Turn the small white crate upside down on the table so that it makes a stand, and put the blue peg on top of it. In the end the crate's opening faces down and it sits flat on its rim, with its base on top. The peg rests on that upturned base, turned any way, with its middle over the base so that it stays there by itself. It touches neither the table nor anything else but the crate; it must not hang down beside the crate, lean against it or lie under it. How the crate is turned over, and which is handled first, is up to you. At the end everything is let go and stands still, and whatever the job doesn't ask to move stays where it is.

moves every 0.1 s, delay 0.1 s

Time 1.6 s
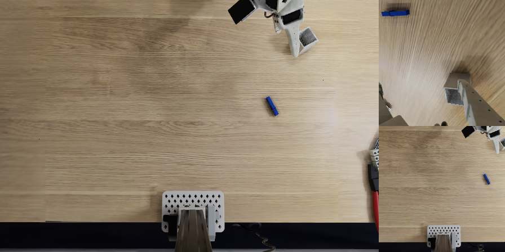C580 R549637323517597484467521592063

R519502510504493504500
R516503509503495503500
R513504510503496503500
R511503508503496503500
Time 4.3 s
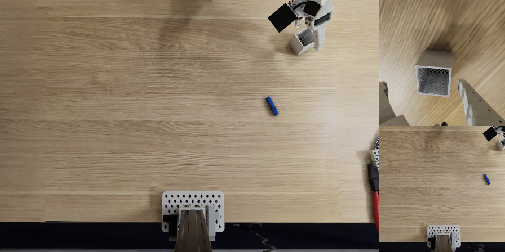C580 R561650331506600497453506588062

R500511500
R500507500
R501506499500500500483
R501507498500500500483
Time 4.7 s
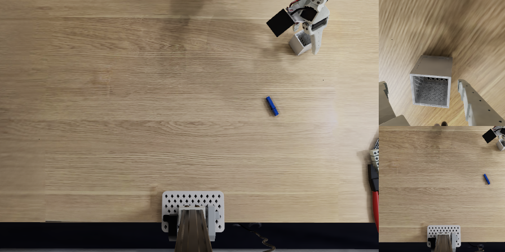C580 R561653331505600497453505588058

R501508498500500500488
R501505498
R501502497500501500480
R502501495500501499480
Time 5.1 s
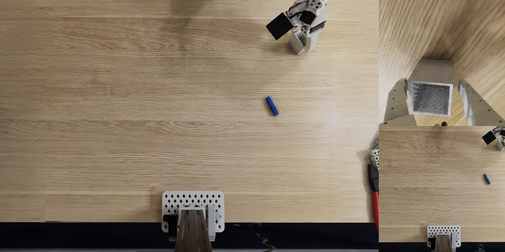C580 R561656330504600498453504588040

R502501496500501499486
R500500498500500500487
R499500499500500500487
R500500498500501500487
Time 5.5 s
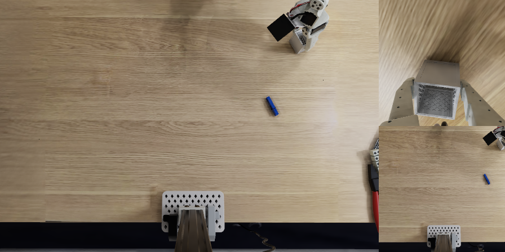C580 R562656330505600497453505588039

R499501499
R499500499
R499487497497494496490
R498475495494489493490
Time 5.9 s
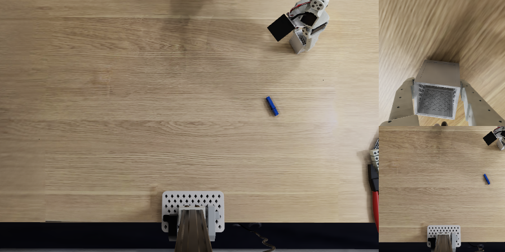C580 R561655330505600497450505587039

R498474494492486491490
R497479493491485491490
R496486494490484492490
R496491494489485492490
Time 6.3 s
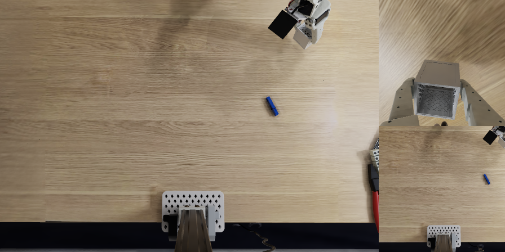C580 R561646328519597488434522572039

R495496494489486493490
R495498494488486493490
R495499494487486494490
R495499494487486495490
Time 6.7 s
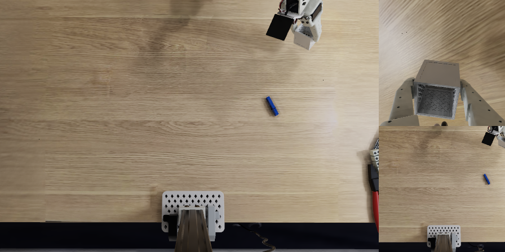C580 R560645326532592477423540551039

R495499494486487495490
R495499494485487496490
R495499495485488497490
R495499494484488497490
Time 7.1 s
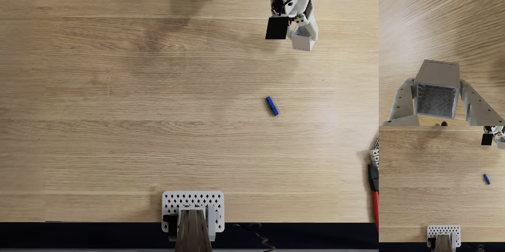C580 R558645324543584467419552526039

R495499494484488498490
R494499494483490498490
R495499495483490498490
R494499495483490499490
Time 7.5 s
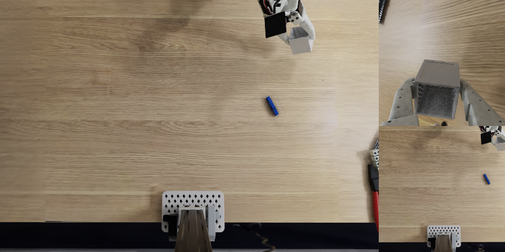C580 R557645323552573456418557499039

R495498494482491500490
R495498494482492500490
R495499495482492501490
R494499495481492501490
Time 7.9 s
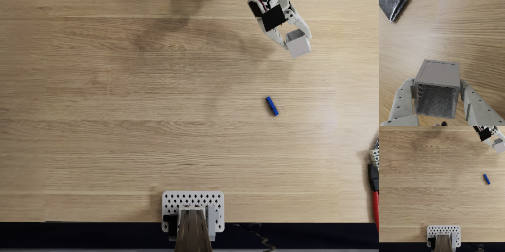C580 R555645321559561447420553473039

R494499495481493502490
R494501496482494503490
R494502496482495503490
R493502495481495504490
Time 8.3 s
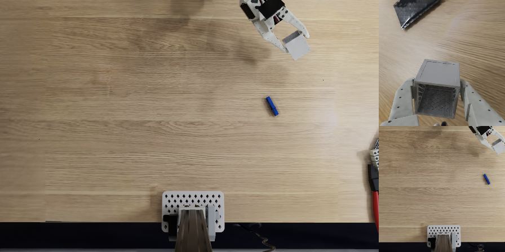C580 R554643319564544438423541451039

R493504495481496504490
R494506496481497504490
R493510496481498505490
R493513496482499506490
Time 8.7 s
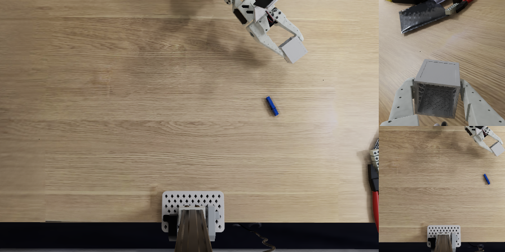C580 R552645317566529431425521437039

R495510497490500504490
R497506496493500502490
R498505495492500501490
R497507497493500501490
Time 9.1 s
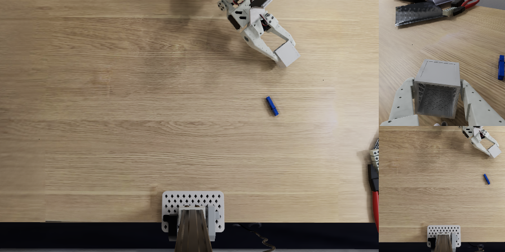C580 R550650317565525428425510435039

R498505497493500501490
R498505497493500501490
R498505496494501501490
R498506496494501501490
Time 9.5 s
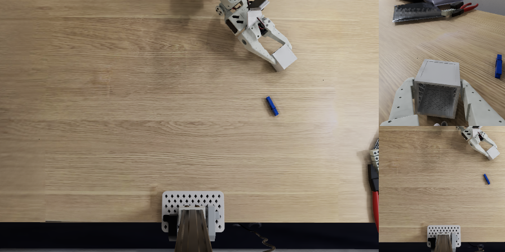C580 R550653317565520427425504434039

R498501497495501500490
R498501498
R498500498
R498500499
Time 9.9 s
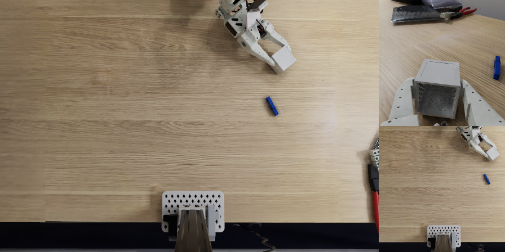C580 R550653316565517426425502434039

R498500499
R499500498
hold
hold
hold
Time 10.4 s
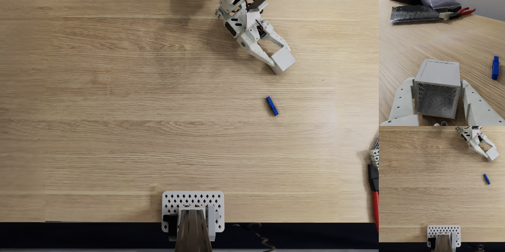C580 R550653316565517426425501434039

hold
R498499499500501500514
R497498498500501500507
R497499497503501503519
R499498497506501505512
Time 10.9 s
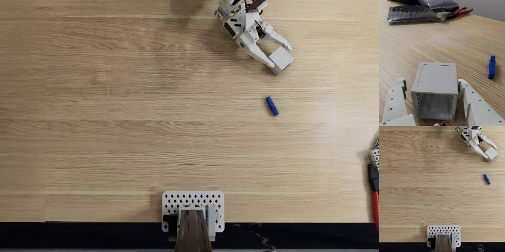C580 R549654315563520425423500436050

R500497499510501508509
R500498500514500510500
R501498500515500511500
R501497499515500511500
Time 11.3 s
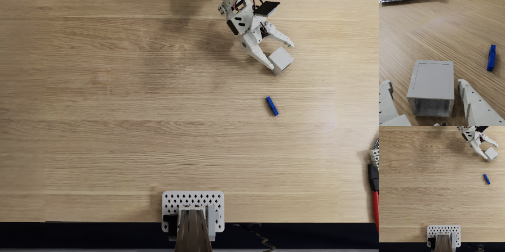C580 R549654314558543431423500436059

R501497499515500511500
R502496498514501510500
R503495498513501509500
R503496498513501510500
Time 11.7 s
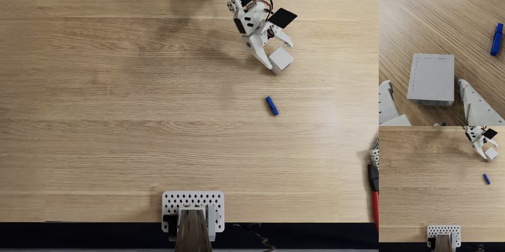C580 R548655315547568444423501436059

R502496497514501510500
R503496497513501510500
R503497498513501510500
R502499498514501511500
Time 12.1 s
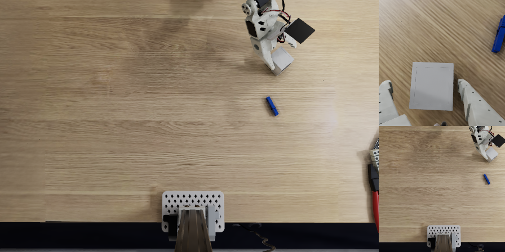C580 R549654314534585459423501437059

R502499499515501511500
R502499498514501511500
R503500498514501511500
R502500499514501511500
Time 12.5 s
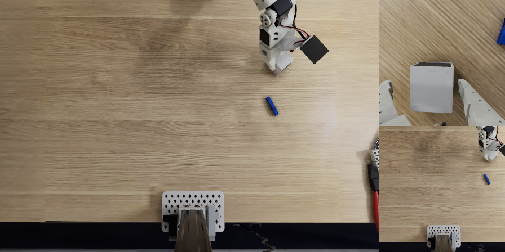C580 R549655314517596480422501437059

R502499499514501511500
R503499498514501511500
R503499498507500506500
R502499499502500502500
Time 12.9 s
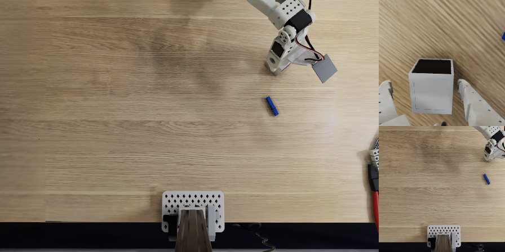C580 R549655314503600497422500437059

R502499499
R501499500
hold
hold
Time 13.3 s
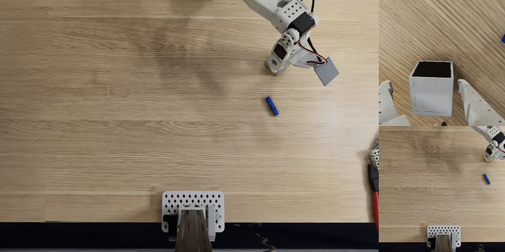C580 R549655313503600497422500437059

hold
hold
R501503501501501500486
R502505502501501500486
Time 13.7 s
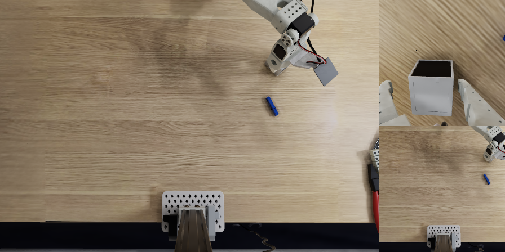C580 R549655314503600497422500438055

R502503501500500500490
R502502501500499500478
R503502502500499500480
R502502501500499500486
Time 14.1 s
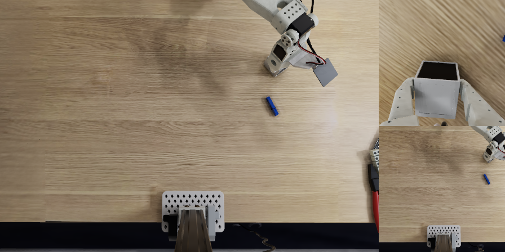C580 R549656313503600497421500438038

R502501501500499500489
R502501501500499500489
R502501501500499500489
R501502502
R501502502
R501502501
hold
R502493500493500494490
R502485499487499489490
R499485501486500488490
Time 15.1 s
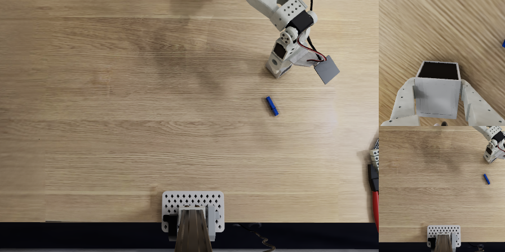C580 R550655313510599489422501438037

R500486500485500487490
R500491500485499488490
R500492500485499487490
R500495501485500487490
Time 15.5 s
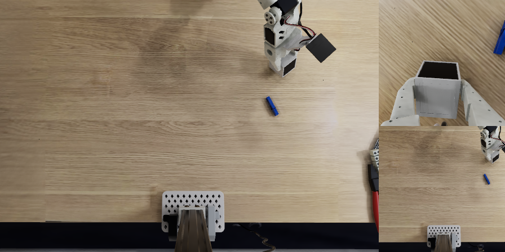C580 R551651312528590467422501437037

R500497500485500487490
R500498500485499488490
R500498500485499488490
R500498500484499487490
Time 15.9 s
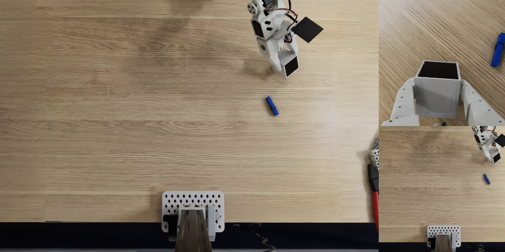C580 R552650312544574449423502437037

R500498500484499487490
R500498500485500488490
R500499500485499488490
R500502500485500489490
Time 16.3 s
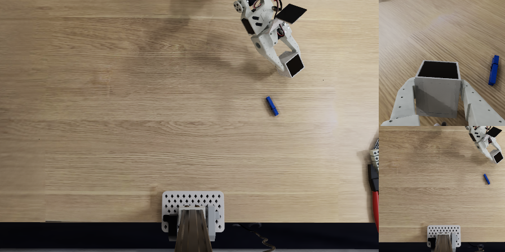C580 R553648311557548433423502436037

R500504500485500489490
R500506500485500489490
R499507500486500489490
R500504500491500494490
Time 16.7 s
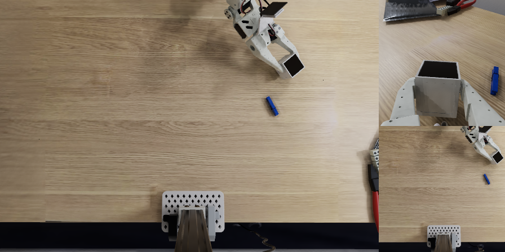C580 R552651311563524426424501435037

R501502499493500495490
R501502498492500493490
R501505498492500494490
R501504498491500493490
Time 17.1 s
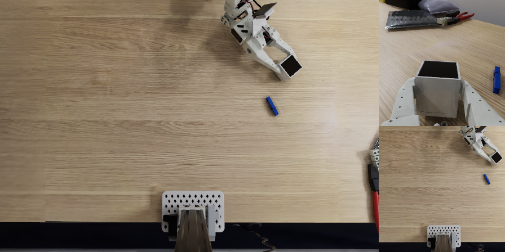C580 R553652311565511425424501435037

R500503499495500496490
hold
hold
hold
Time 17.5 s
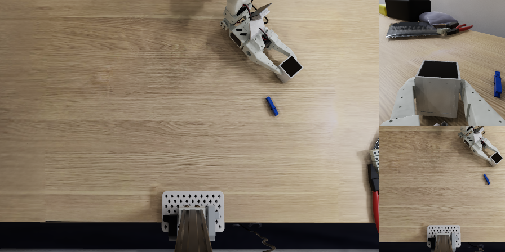C580 R553653311565504424424501435037

hold
R499499498500501501514
R497499497500502500508
R497495496501502502520
R497490496503502503514
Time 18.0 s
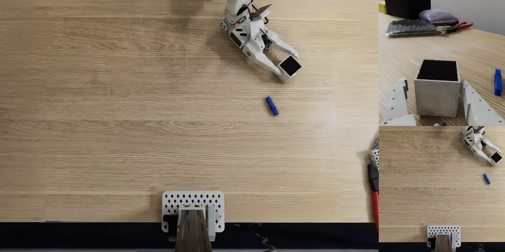C580 R553654311565508424424501435049

R497481497508501507510
R497476498512501510500
R497475497512502510500
R496480496513502511500
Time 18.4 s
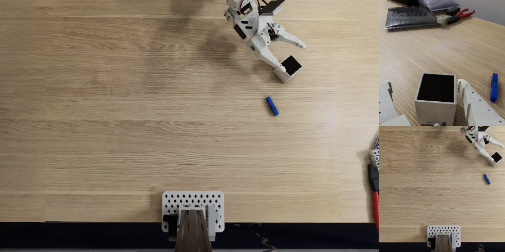C580 R553647311562529427424500435059

R495484493513503510490
R495488489512505509490
R495491485512506508485
R494493484512506507490
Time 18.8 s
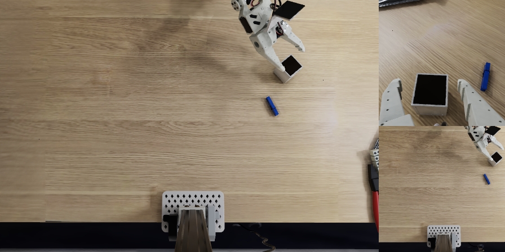C580 R551645308552555435421500438048

R493496483512507507488
R493500484512507507493
R492504484513507508493
R492506484514507508500
